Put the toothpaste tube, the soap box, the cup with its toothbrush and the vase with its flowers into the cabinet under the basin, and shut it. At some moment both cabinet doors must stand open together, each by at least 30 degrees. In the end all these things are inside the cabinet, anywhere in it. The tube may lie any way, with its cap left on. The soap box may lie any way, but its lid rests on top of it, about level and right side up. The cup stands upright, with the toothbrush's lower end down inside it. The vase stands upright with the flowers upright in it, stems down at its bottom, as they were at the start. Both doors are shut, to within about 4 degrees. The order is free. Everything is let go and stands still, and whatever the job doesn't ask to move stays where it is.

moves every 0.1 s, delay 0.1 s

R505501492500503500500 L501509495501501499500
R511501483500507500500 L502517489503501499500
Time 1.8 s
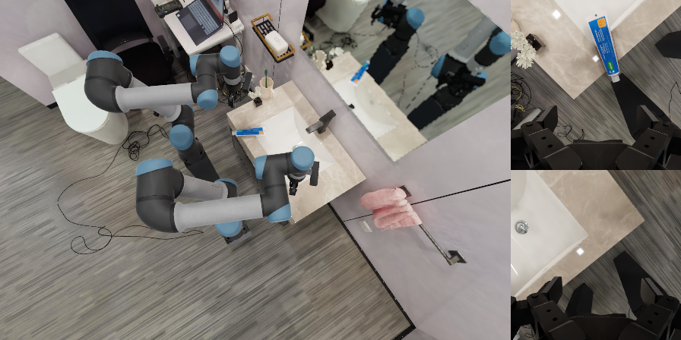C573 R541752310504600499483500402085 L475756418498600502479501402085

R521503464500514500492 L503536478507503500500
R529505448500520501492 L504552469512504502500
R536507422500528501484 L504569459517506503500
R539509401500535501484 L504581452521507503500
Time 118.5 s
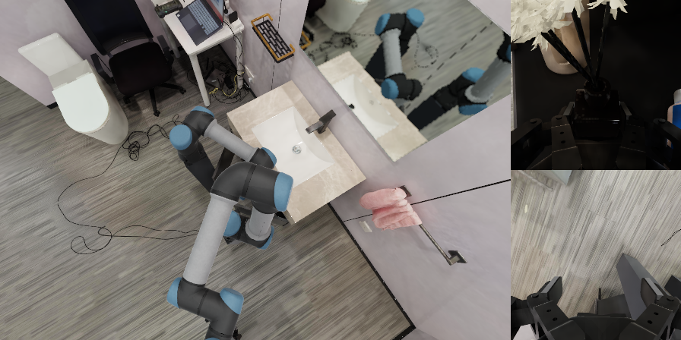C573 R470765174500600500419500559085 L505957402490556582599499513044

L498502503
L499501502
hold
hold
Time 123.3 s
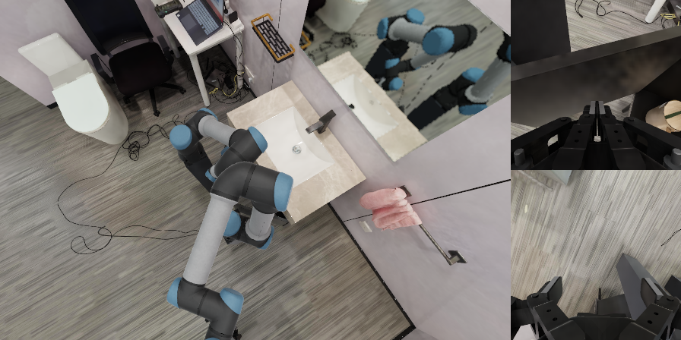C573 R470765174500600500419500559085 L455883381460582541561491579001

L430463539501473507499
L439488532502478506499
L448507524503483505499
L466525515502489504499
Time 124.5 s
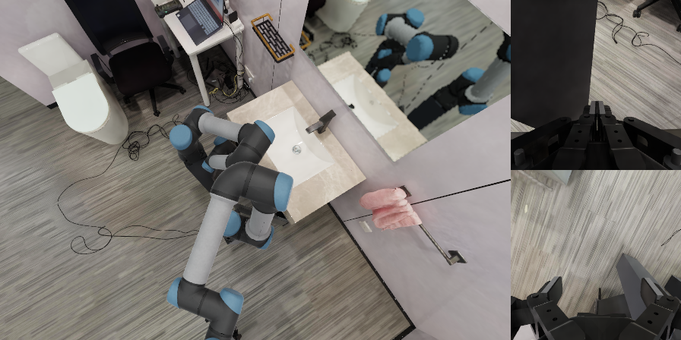C573 R470765174500600500419500559085 L436884392444578529537492593001

L534503493499520490499
L535502494501525491499
L535502495502529492499
L535501496504531494499
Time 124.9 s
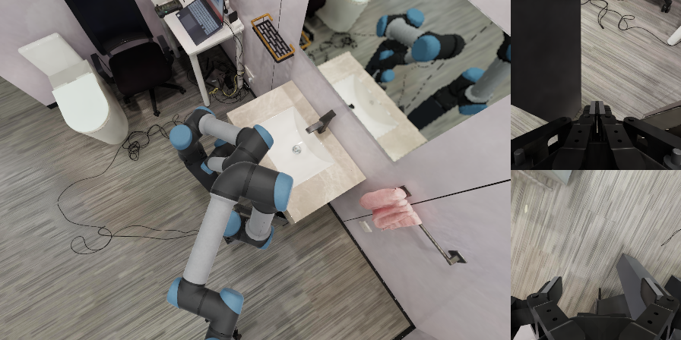C573 R470765174500600500419500559085 L444885390455582535549489587001

L536501498506533495499
L536502499508533496499
L536502500509533497499
L536502501511533498499
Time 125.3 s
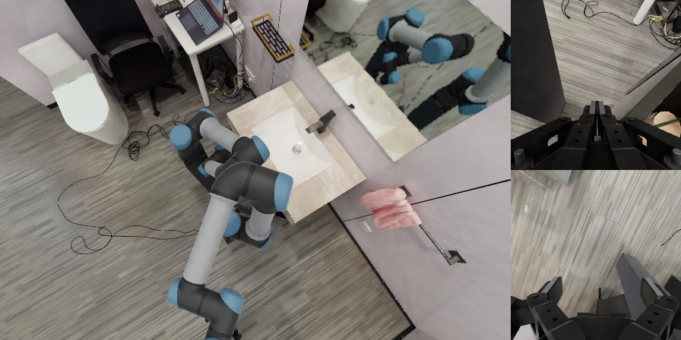C573 R470765174500600500419500559085 L452885390470582549569483570001

L535502502513532498499
L535502502514532498499
L535501503515531498499
L535501503515530499499
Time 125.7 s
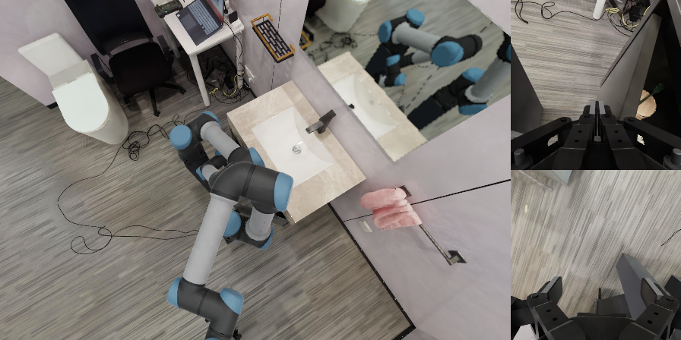C573 R470765174500600500419500559085 L460885390487577563585476547001

L534500504515529499499
L532500504515526499499
L530500504514525499499
L527500504513522499499
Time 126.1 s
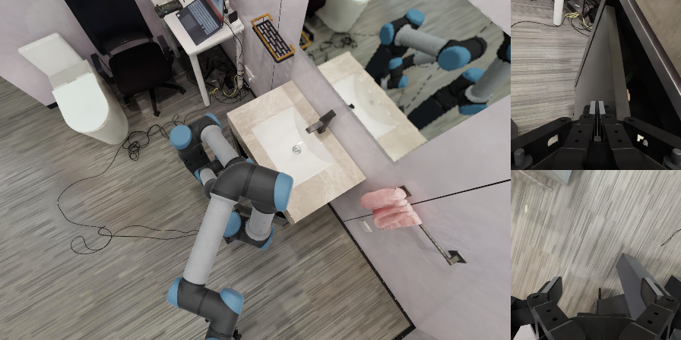C573 R470765174500600500419500559085 L468885391504569573593471523001

L524500504512520500499
L521500504511518500499
L518500504510516500499
L516501503509514500499
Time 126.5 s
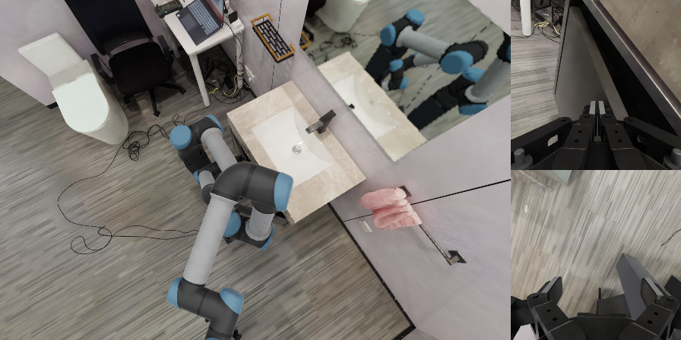C573 R470765174500600500419500559085 L474885391517561577595469503001

L514501503508513500499
L512501502507511500499
L510501502506509500499
L507501502504507500499
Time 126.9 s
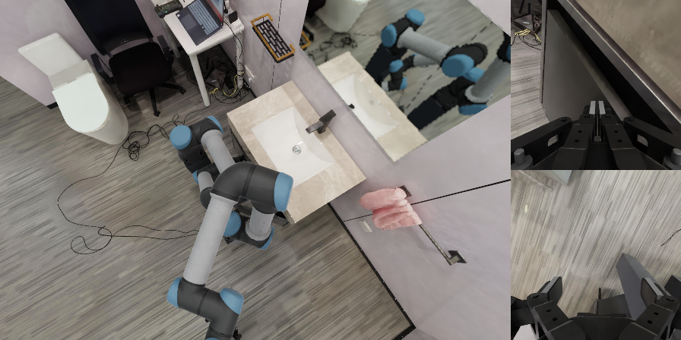C573 R470765174500600500419500559085 L478885392526556579595469491001

L505501501503504500499
L503501501502503500499
L502501501
hold
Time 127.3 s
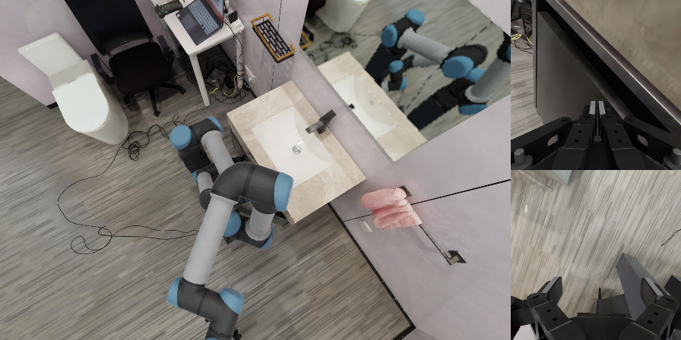C573 R470765174500600500419500559085 L479885392529554579594469486001

hold
hold
hold
hold
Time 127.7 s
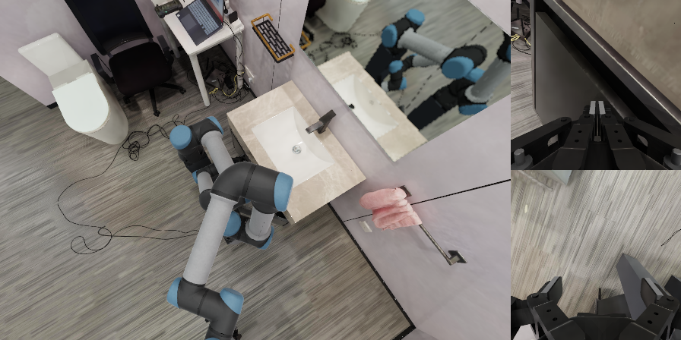C573 R470765174500600500419500559085 L479885392530553579594469485001

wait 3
L501498489497501502499
L503497479494502504499
L506494458488505509499
L509491439483507513499
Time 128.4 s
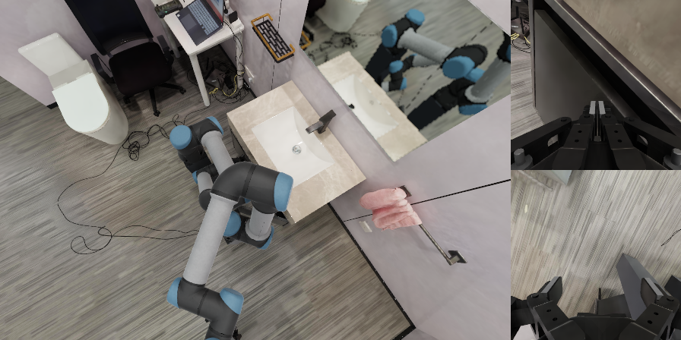C573 R470765174500600500419500559085 L479885390530555578594470485001

L511487420478510517499
L513484405473513519499
L514482396470515521499
L515480390468516522499
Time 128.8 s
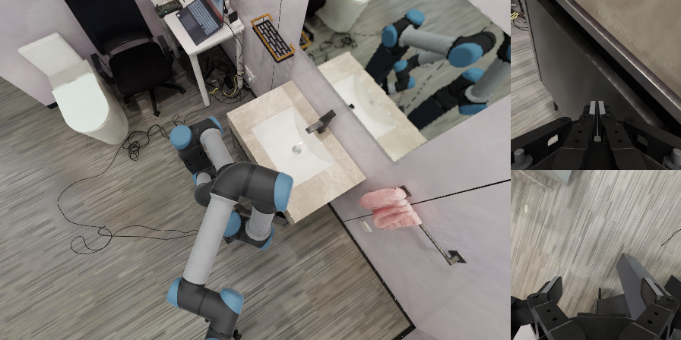C573 R470765174500600500419500559085 L482883373527571566596480482001

L515478388467517522499
L515477386466518522499
L515475386465518521499
L516474386465519521499
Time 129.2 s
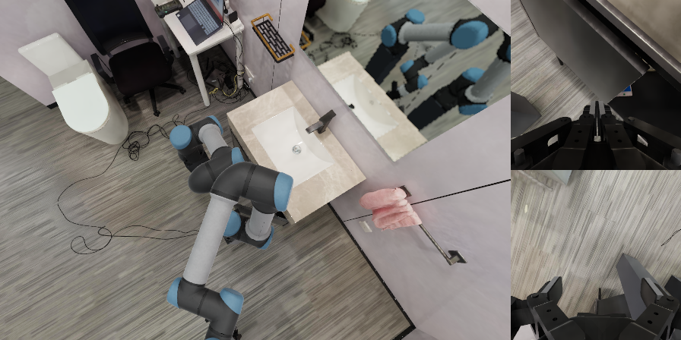C573 R470765174500600500419500559085 L485879346519589541596493473001

L515474386465519521499
L515473386465520521499
L512477390467519521499
L510481394470519520499
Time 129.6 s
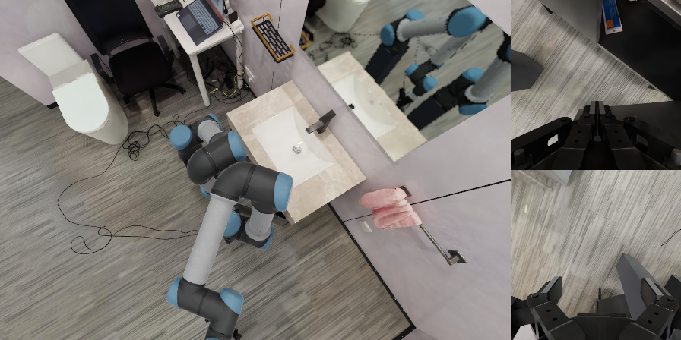C573 R470765174500600500419500559085 L487874319505599512591500459001

L505494409476517516499
L501506423481514513499
L500522449488510509499
L499535470493507506499
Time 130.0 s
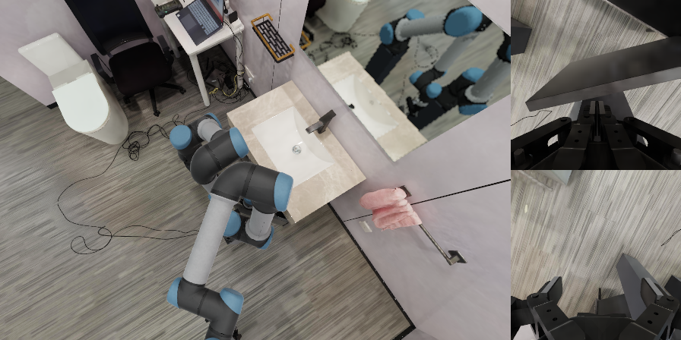C573 R470765174500600500419500559085 L488872296491599491584503445001

L500540486496504503499
L500541495498502501499
L502531504
L504521511
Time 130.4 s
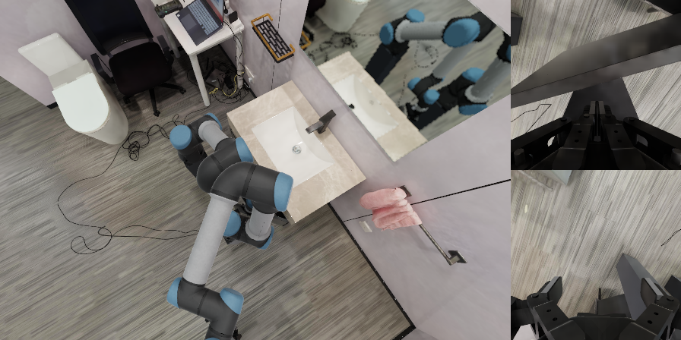C573 R470765174500600500419500559085 L488880290487598487581503441001

L506512518502500498499
L507506524504500496499
L509504532508501492499
L511503539511501489499
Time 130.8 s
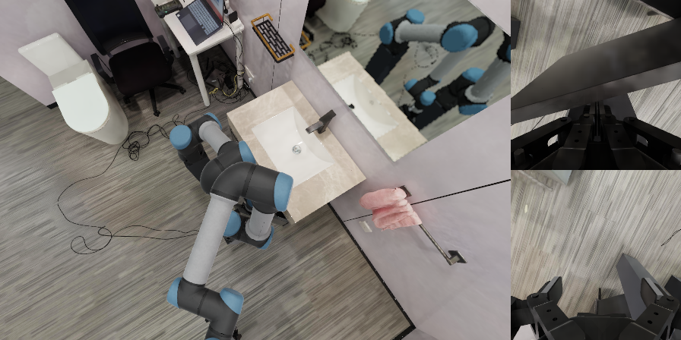C573 R470765174500600500419500559085 L489884293488599488581503441001

L515503547514501485499
L519501552516502483499
L523500555517502479499
L525499557518503477499
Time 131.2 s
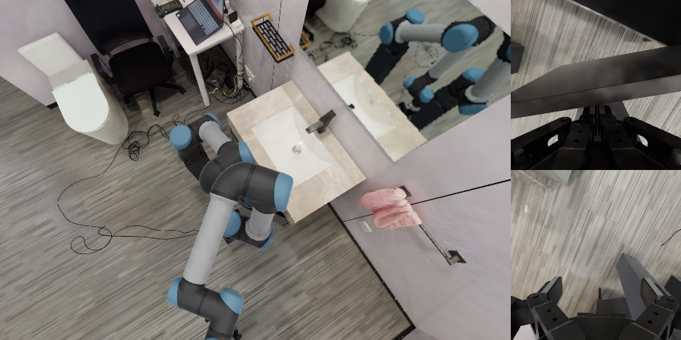C573 R470765174500600500419500559085 L493885304499600499580500440001

L528499556518503474499
L529499554519504473499
L529498550518504473499
L529498547518505474499
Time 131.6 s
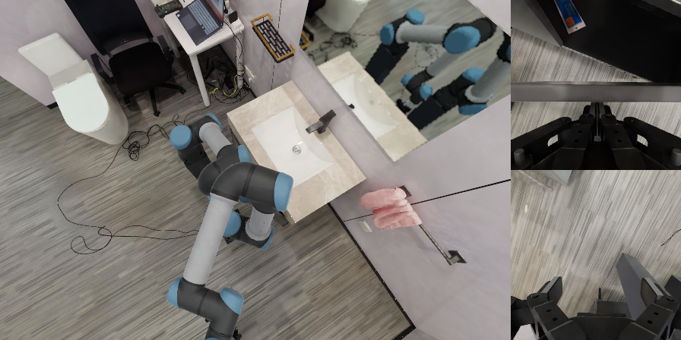C573 R470765174500600500419500559085 L500886317520597513578492437001

L528497541516504476499
L526497537515504479499
L523497531513503482499
L520498527511502484499
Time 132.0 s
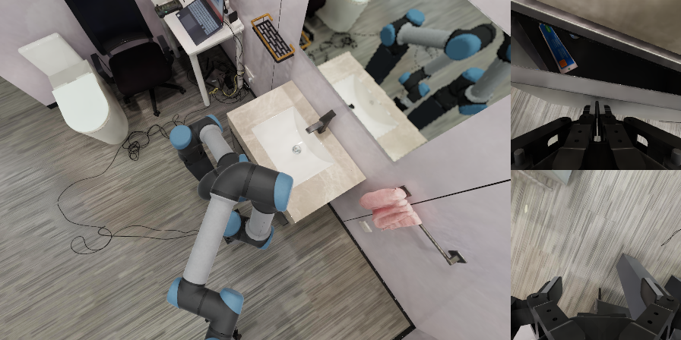C573 R470765174500600500419500559085 L507885327540588525573485433001

L516498522509502487499
L514499518508501489499
L509499513506501493499
L506499508504501496499
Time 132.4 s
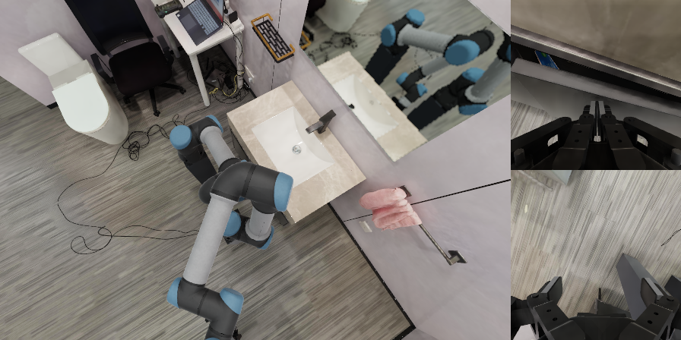C573 R470765174500600500419500559085 L511885332551580531570482431001

L503499505502500498499
L501500502
hold
L493498496500500500514
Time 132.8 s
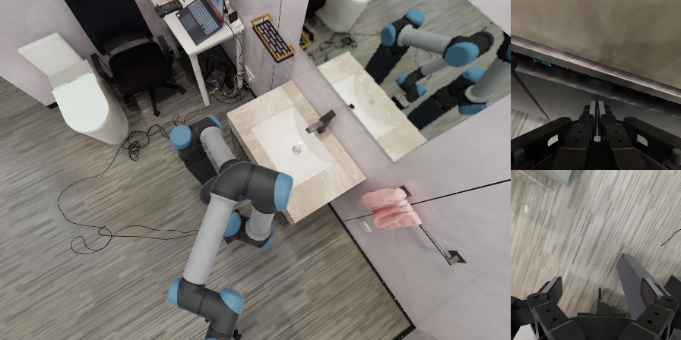C573 R470765174500600500419500559085 L512885333553578532569482430001

L485496492500500500506
L478490489500500500524
L473485487500500500524
L472481487500500500531
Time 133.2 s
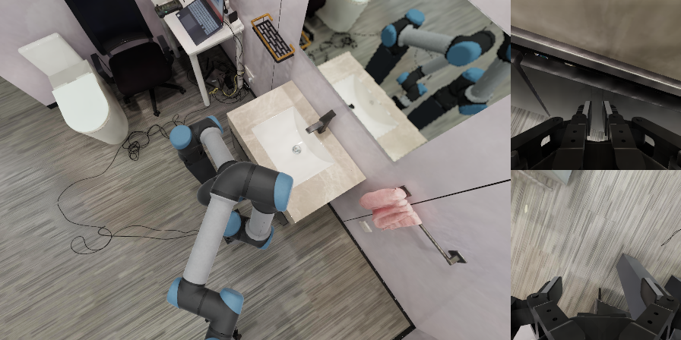C573 R470765174500600500419500559085 L510884332553578532569482430011

L472478488500500500536
L474477490500500500540
L475476491500500500538
L477477492500500500539
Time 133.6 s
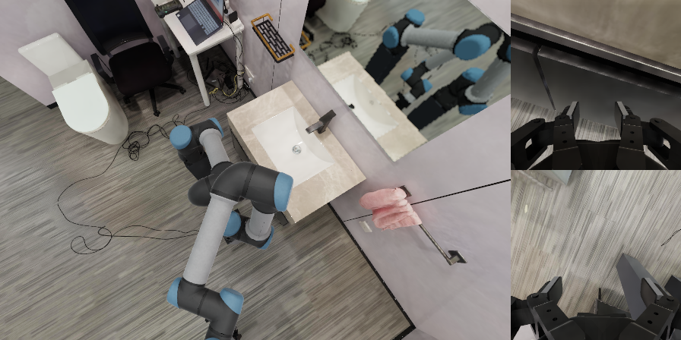C573 R470765174500600500419500559085 L503879329554578533569482430042

L478478492500500500534
L482482494500500500527
L485485495499500500521
L490489497499500500508
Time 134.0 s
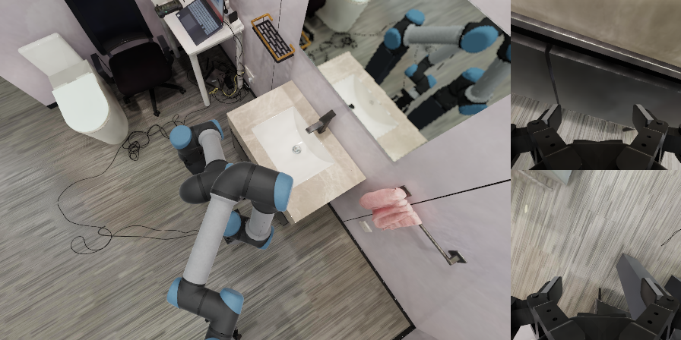C573 R470765174500600500419500559085 L498874328554578533569482430078

L493493498499500501506
L496496499
L497497499
L498498499
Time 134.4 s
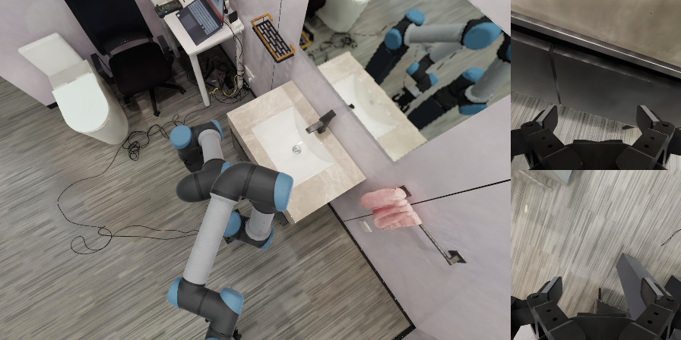C573 R470765174500600500419500559085 L496872327554578532569482430085

L499498500
hold
hold
hold
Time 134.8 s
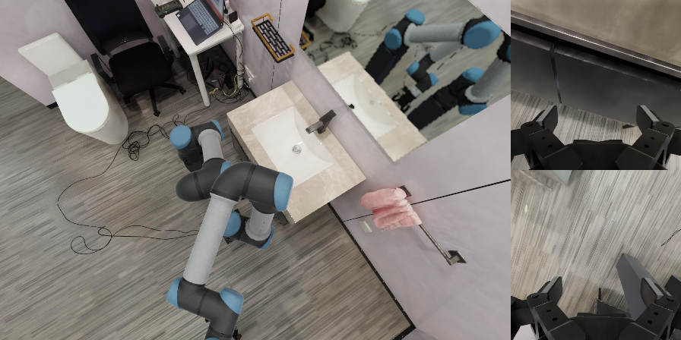C573 R470765174500600500419500559085 L496872327553578532569482430085

hold
hold
hold
hold
